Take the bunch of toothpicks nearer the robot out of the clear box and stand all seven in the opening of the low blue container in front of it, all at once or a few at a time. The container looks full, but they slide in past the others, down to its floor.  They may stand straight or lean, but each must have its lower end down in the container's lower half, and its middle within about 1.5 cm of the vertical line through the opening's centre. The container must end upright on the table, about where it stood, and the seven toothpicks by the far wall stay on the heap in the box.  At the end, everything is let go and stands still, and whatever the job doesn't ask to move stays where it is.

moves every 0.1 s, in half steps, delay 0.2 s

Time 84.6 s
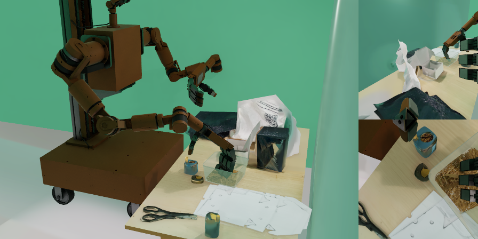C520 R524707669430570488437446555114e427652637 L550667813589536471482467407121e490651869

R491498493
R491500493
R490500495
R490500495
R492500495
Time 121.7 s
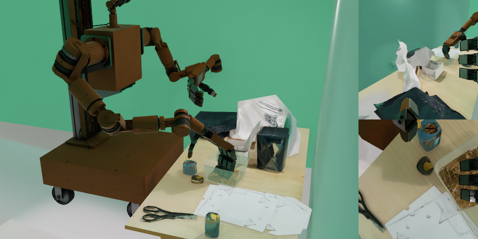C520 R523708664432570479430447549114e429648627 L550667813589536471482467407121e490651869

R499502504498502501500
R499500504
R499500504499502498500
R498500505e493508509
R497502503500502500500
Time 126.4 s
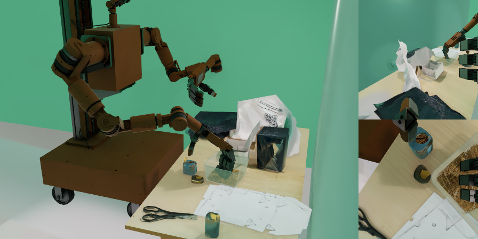C520 R523709672430571490439448560114e426652632 L550667813589536471482467407121e490651869

hold
hold
R506504504500500500495
R513508506500500500495
R510506505
R510504505500500500494
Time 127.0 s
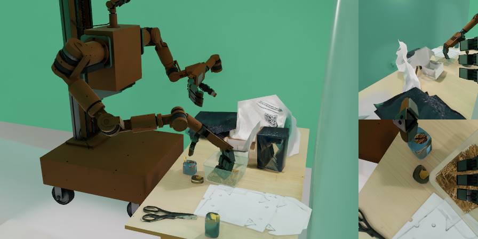C520 R524710672430571490439448560108e427652633 L550667813589536471482467407121e490651869

R512504504500500500494
R512504504
R508504504
R506504504500500500493
R508504504500500500494
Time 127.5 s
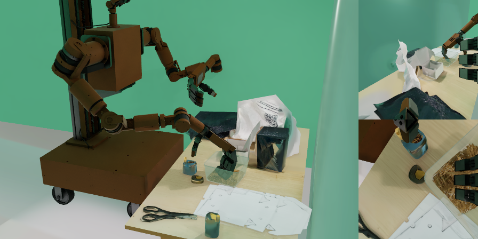C520 R527711673430571491439448560103e429651635 L550667813589536471482467407121e490651869

R508504504
R508502504
R505502502
R504502501500500500494
R505502502500500500494
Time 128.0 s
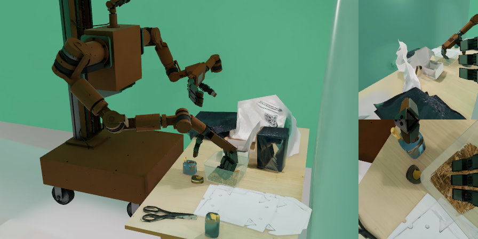C520 R529712674430571490439448560097e431650636 L550667813589536471482467407121e490651869

R505504502
R505504502
R505502502
R504502501
hold
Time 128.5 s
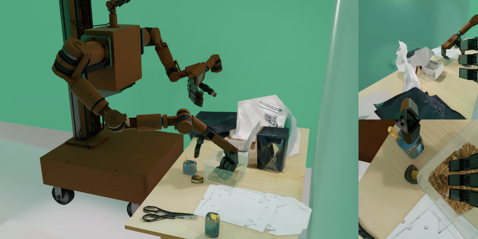C520 R530713674430570490439448560090e432649637 L550667813589536471482467407121e490651869

R503502501500500500494
R503502503500500500494
R505502502
R505502502
R504502501
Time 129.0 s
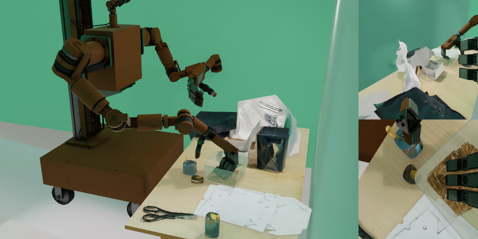C520 R531714675430570490439448560084e433649637 L550667813589536471482467407121e490651869

R504502501
R503502501
R503502501
hold
hold
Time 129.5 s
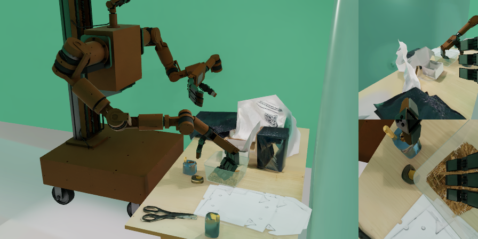C520 R532714675430570491440448560084e433648638 L550667813589536471482467407121e490651869

hold
hold
R504504501499500498496
R507506502
R505506502
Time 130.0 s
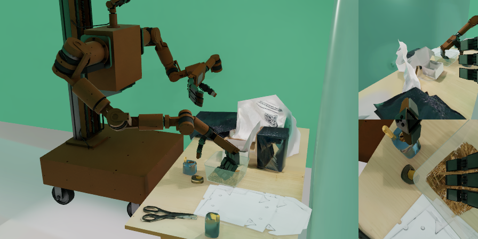C520 R532714675430571491439448560082e434648638 L550667813589536471482467407121e490651869

R505504502502500499494
R505504502502500499494
R505506502
R505504502
R503504503501500497495
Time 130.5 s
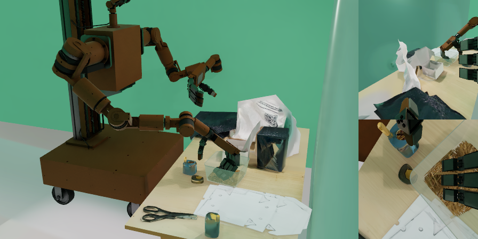C520 R534716675430571491439448560074e434648639 L550667813589536471482467407121e490651869

R503504503
R503504501
R504502501
R503502501
R503502501
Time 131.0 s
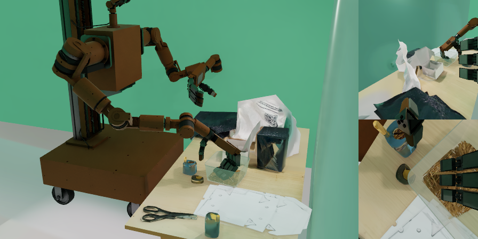C520 R535717676431572491438448559069e434648640 L550667813589536471482467407121e490651869

R503504501500500500496
R503504503
R503504503
R504502501
R503502501
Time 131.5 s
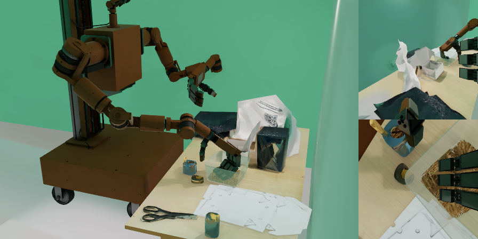C520 R535718676431572491438449560064e435648640 L550667813589536471482467407121e490651869

R503502503501500497500
R503502501
hold
hold
hold
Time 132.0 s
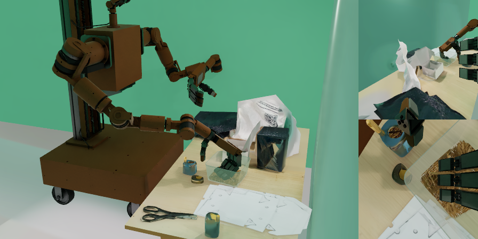C520 R536718677432573491438449559064e435647641 L550667813589536471482467407121e490651869

hold
R505502502500500500495
R510504505500500500495
R507498502
R503492501
R505494502500500500495
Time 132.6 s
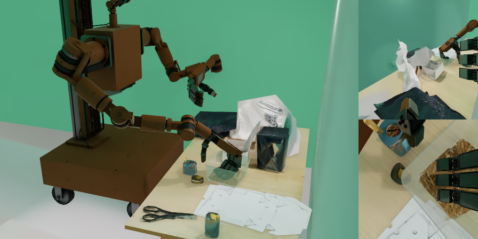C520 R537719677432573491438449559059e436647642 L550667813589536471482467407121e490651869

R510498503500500500495
R507494502
R503486501
R503480501
R502478499
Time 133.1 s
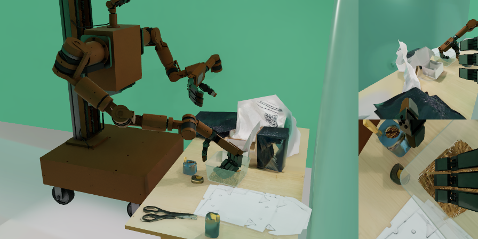C520 R538718677432572491438449559053e437646642 L550667813589536471482467407121e490651869

R502474499
R501472497
R500482500
R500492500
hold
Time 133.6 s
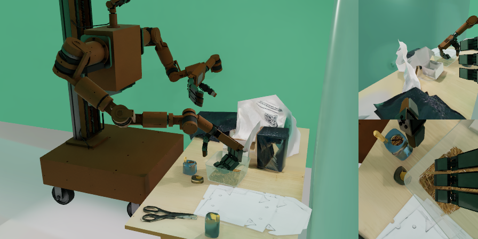C520 R538712678432573491438449559053e438645641 L550667813589536471482467407121e490651869

hold
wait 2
R502488499
R500476500
R500470500
R501472497
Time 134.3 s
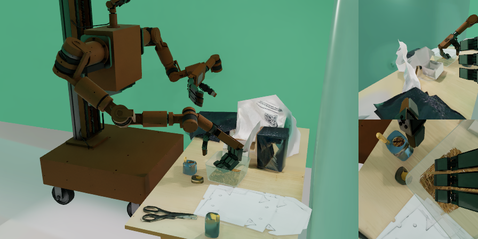C520 R538710678432572491438448559053e438645640 L550667813589536471482467407121e490651869

R501472497
R500478500
R500478500
R500474500
R502472499e501500508
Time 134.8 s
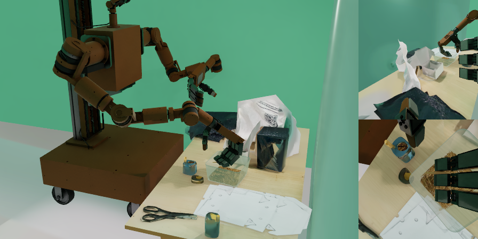C520 R538703678432573491438449559053e439644639 L550667813589536471482467407121e490651869

R500472500e502500510
R500480500
R489492506501506496500
R479498512500510489500
R473502514500510489500
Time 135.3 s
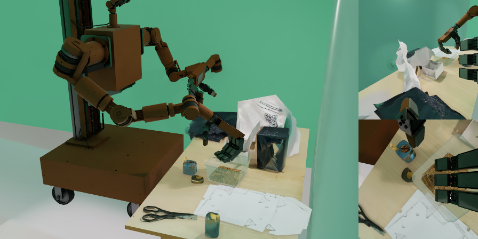C520 R538696678432573492438449560053e438645639 L550667813589536471482467407121e490651869

R474502511500512489500
R474504511500512489500
R474504511500510489500
R474504511500512489500
R476504511500512489500
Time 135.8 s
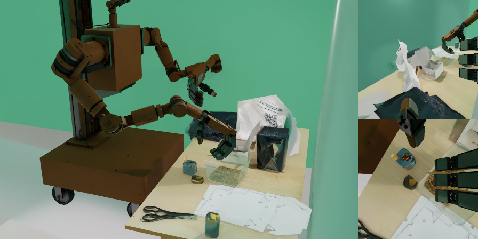C520 R532696682439580500440454565053e427653640 L550667813589536471482467407121e490651869

R477506513500510489500
R476506517501510491500
R476508517501510491500
R477506519500510489500
R483506512499506492500
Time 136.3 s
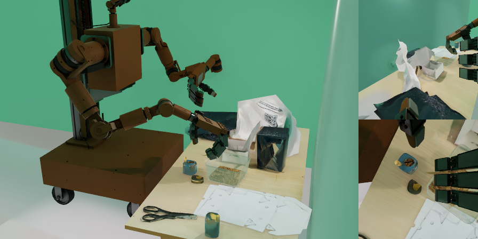C520 R525697685448585507443459571053e414660645 L550667813589536471482467407121e490651869

R483508511500506494500
R482510509502508493500
R480512509502508493500
R482510509502508493500
R486508507500508494500
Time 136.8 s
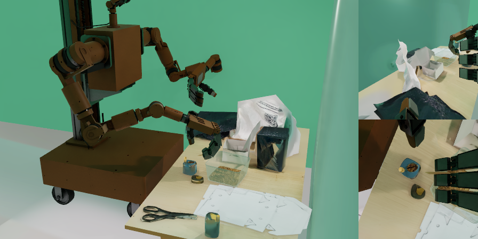C520 R521699688455588511445463575053e403664652 L550667813589536471482467407121e490651869

R488508507500506494500
R491506505e483502506
R491506505501502497500
R491506505501504496500
R491508505
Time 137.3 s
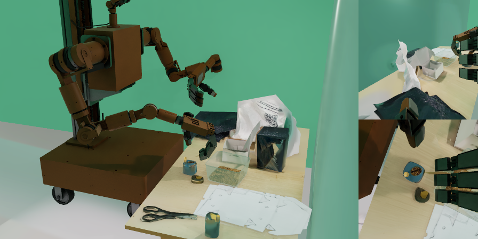C520 R518701691460591514448465577053e395666658 L550667813589536471482467407121e490651869

R492506503499504498500
R493504505501504496500
R492504503
R494504502499502498500
R497504503499504498500
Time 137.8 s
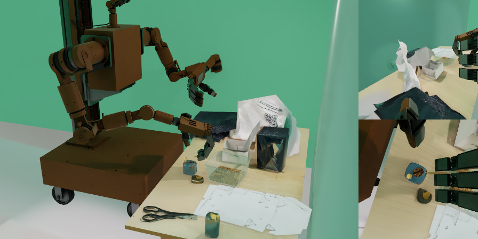C520 R515703691463592516449466579053e390666662 L550667813589536471482467407121e490651869

R495504504
R495502504501502497500
R496502501
R496502501
R497502503499502498500
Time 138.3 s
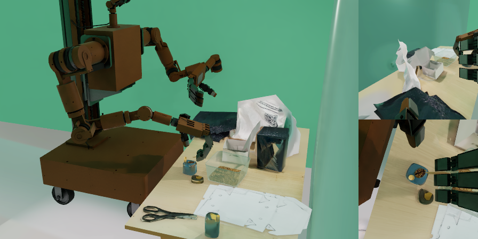C520 R514704692465592517450467580053e387666665 L550667813589536471482467407121e490651869

R497504503
R495502504e492500501
R496502501501502497500
R496502501
R496504501
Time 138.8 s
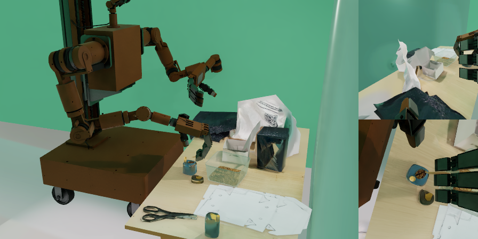C520 R514704693467593517451468581053e385666667 L550667813589536471482467407121e490651869

R496502501499502498500
R496502501
Re499500496
hold
hold
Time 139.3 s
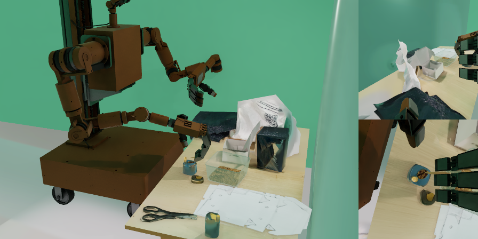C520 R513705693469593518452468581053e383665669 L550667813589536471482467407121e490651869

hold
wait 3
R497510499498500490500
R493520498498500482500
R489524498497500480500
R489524500497500480500
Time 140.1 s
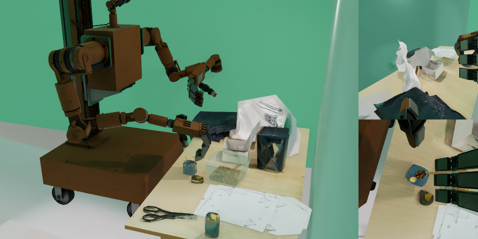C520 R513705693474595517450471582053e381664672 L550667813589536471482467407121e490651869

R490520502496500478500
R491518503497500480500
R489516506500500481500
R493512505501500480500
R494508502500500483500
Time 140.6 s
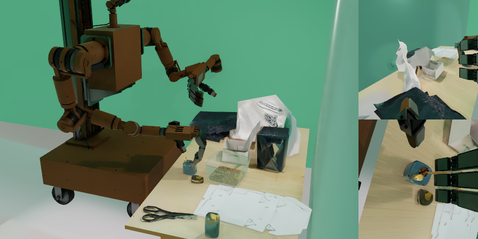C520 R511711692493599514446484583053e373656692 L550667813589536471482467407121e490651869

R494508502501500485500e494508483
R494508502500500487500e492516473
R495508498500500489500
R497506497498500490500
R497506497499500492500
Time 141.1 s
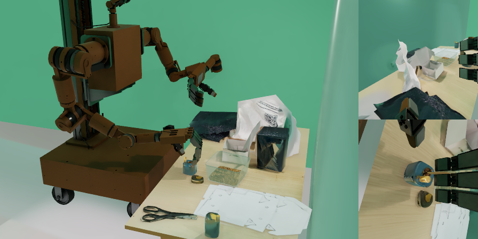C520 R509713693506599514444492583053e372655693 L550667813589536471482467407121e490651869

R497506499500500494500e498512477
R497504499500500494500e497514474
R497504499500500494500
R497504499500500494500
R498504501500500494500
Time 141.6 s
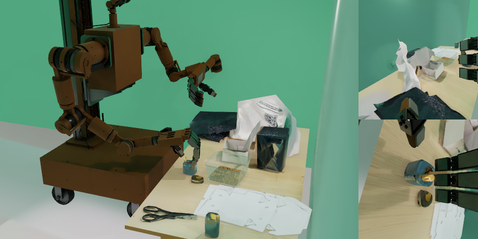C520 R508715692513598513444496583053e373657689 L550667813589536471482467407121e490651869

R497504499498500494500
R498502501500500494500e501510478
R498502501500500494500e499512475
R497504499
R497504499501500496500
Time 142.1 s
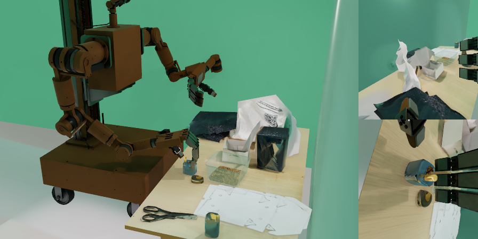C520 R507716692518598512444500583053e374658686 L550667813589536471482467407121e490651869

R498504501500500494500
R498504501500500494500
R500504500500500494500
Re504508482
Re498506484
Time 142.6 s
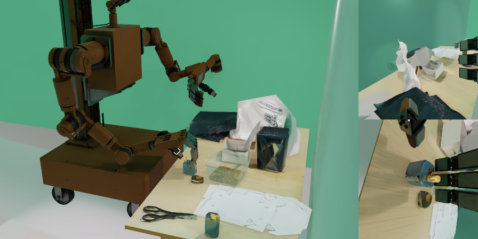C520 R507717693523596512444503583053e375660684 L550667813589536471482467407121e490651869

hold
hold
hold
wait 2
R490498502500498500506
R481498505500498500506
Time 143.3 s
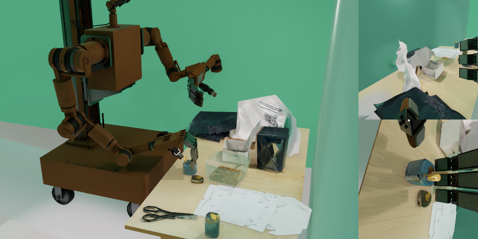C520 R507717692525596512444504583053e375661682 L550667813589536471482467407121e490651869

R478502504500500500506
R477506502500500500507
R479506501500500500506
R478506504500500500505
R478508504500500500506
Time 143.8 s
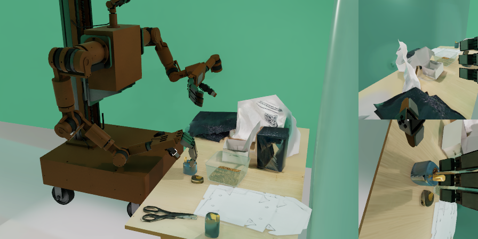C520 R502718693524596512443504582067e372660682 L550667813589536471482467407121e490651869

R477510502500500500506e487504488
R479510501500500500506e486504486
R481510500500500500506
R485500501500500500507
R488492502501500502506
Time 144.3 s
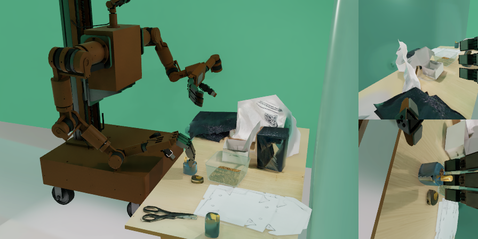C520 R497720694524596512443504582080e368660680 L550667813589536471482467407121e490651869

R494486502
R499482503
R503478501500500500506
R507476502500500500506e489500493
R508474504e488502491
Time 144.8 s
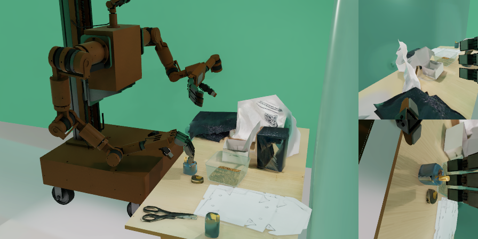C520 R495717694524596512444504582089e365659681 L550667813589536471482467407121e490651869

R509472501
R508474499
R502480493
R496482484
R495482481
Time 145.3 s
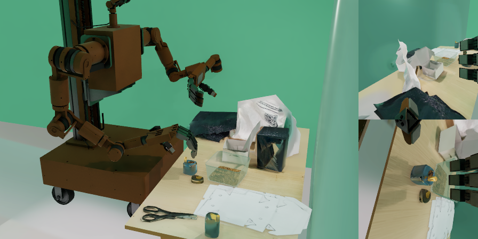C520 R497710694524596512443504582092e362659680 L550667813589536471482467407121e490651869

R495482481
R494482479
R494482479
R497486486
R495486487
